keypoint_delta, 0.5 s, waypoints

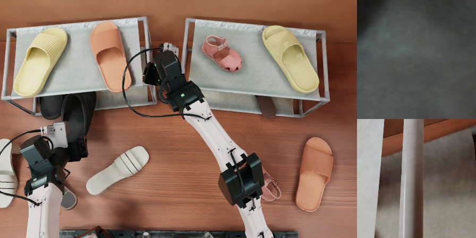R -94 774 403, -49 57 66, 80 59 9, 12. L -362 862 176, -5 76 65, 100 -2 10, 88. Camera 969, 0 96 28, 100 0 0

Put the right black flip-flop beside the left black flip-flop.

R500500500509507501491493499 L498542543468497507515491507
